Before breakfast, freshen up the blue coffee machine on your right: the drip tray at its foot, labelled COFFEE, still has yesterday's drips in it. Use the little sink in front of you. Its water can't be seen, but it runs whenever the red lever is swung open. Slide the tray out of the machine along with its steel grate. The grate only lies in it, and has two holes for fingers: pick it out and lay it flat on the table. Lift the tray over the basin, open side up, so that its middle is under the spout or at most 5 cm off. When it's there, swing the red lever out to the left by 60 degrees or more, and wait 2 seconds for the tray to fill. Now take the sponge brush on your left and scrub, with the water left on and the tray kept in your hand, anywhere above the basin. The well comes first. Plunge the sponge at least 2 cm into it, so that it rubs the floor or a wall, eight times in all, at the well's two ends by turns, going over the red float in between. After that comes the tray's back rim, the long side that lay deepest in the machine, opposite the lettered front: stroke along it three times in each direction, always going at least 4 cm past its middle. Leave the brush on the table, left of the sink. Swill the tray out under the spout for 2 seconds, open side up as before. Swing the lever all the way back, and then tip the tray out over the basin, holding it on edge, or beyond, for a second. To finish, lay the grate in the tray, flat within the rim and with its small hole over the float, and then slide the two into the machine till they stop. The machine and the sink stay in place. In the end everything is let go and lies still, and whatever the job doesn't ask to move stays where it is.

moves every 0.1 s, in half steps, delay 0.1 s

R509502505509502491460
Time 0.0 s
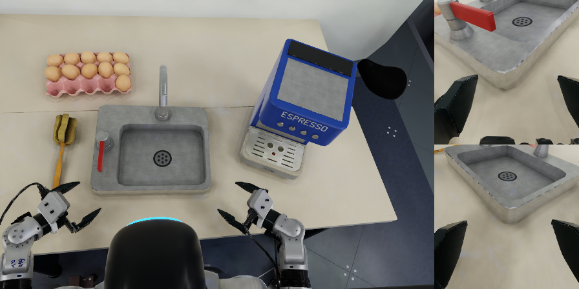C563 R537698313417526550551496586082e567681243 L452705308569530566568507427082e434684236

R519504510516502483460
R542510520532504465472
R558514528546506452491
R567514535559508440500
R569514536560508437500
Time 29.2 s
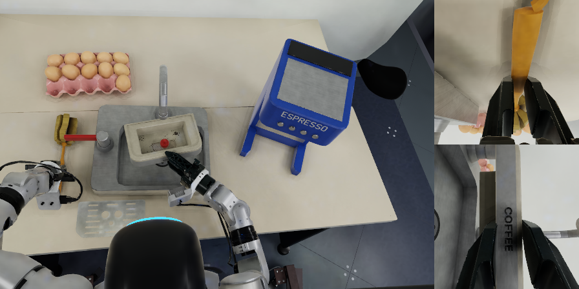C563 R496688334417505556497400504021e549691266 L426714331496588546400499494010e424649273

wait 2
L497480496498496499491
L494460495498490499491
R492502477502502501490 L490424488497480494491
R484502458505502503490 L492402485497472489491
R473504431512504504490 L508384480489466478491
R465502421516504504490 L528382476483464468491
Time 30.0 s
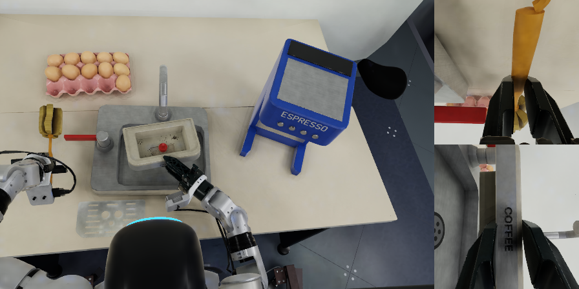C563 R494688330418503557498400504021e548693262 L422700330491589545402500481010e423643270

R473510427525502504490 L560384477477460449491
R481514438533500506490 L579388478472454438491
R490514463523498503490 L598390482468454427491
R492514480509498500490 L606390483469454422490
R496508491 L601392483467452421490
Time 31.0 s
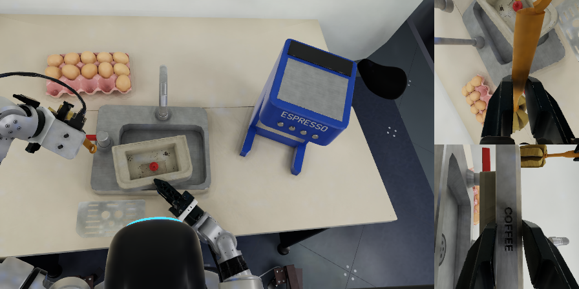C563 R490690317419490558503401487021e546695251 L457650323555581523470545416012e426629269

L594456489469458425490
L591474489469456425490
L587494489469458425490
L587506489471460426490e484528492
L568508491477470440490e487528495
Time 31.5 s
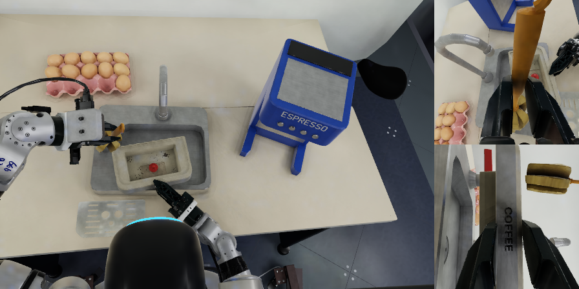C563 R490691317419491557502401487021e546695251 L475646322579552532517531406012e425629267

L555496490487478457490
L532484494497490476490
L516490495499496488490
L505492498
L503492499
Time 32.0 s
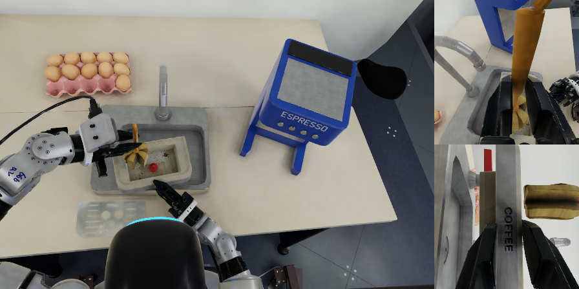C563 R490691317419491558502401487021e546695251 L483648320585537538534517408012e424632266

L503492499
L503492499
L500494500
L500498500
hold
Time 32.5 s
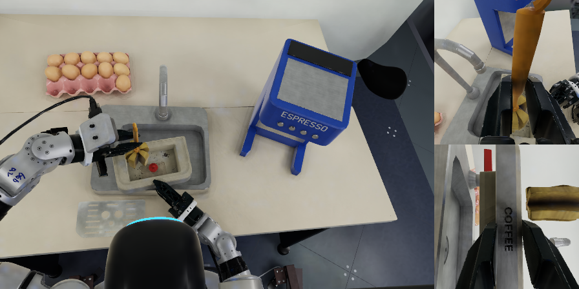C563 R490691317419491558502401487021e546695251 L484647320585535538534517408012e423632266

hold
hold
L500542509496498500490
L497582519
L494602520
L493592514
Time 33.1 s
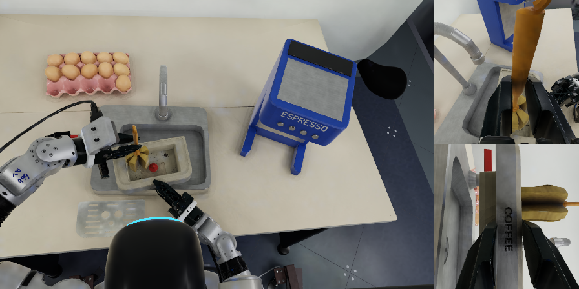C563 R490691317419491558502401487021e546695251 L483655322585536539536513408012e423635267

L496552507
L499524506
R499492497 L498478499
R501492498 L502442492
R500494500 L503416486
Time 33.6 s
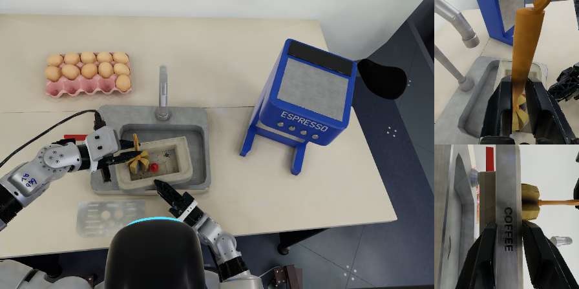C563 R490691317419491558502401487021e546695250 L482661323585535538535516408012e423637269

L510406481
L539436495
L568464513
L588498526
L587510532e548510573
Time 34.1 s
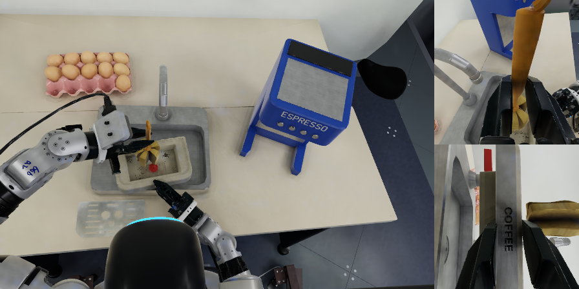C563 R490691317419490558502401487021e546695250 L491647322586536537534516407013e426632272

L549546532e528532551
L515570528
L490576527506494501490
L501570514506500501490
L503544508
